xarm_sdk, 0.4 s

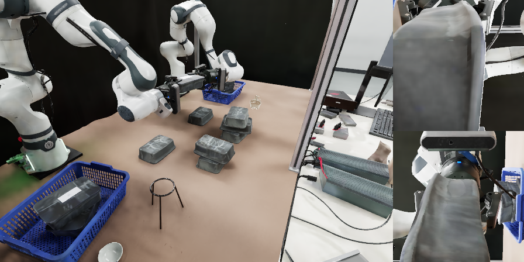R 403 -50 306, -1 100 0, 0 0 -100, 50. L 388 70 305, -49 -87 4, 2 4 100, 50. Camera 948 -853 630, -42 75 -51, 87 49 0
right.set_servo_cartesian([402.6, -50.4, 306.5, -90.2, 0.2, 0.6])
right.set_gripper_position(481)
left.set_servo_cartesian([387.7, 70.4, 305.1, 87.5, -0.4, -29.4])
left.set_gripper_position(484)

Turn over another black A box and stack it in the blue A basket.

right.set_servo_cartesian([402.8, -50.4, 306.8, -90.3, 0.2, 0.7])
right.set_gripper_position(88)
left.set_servo_cartesian([387.7, 70.4, 305.3, 87.5, -0.5, -29.4])
left.set_gripper_position(850)
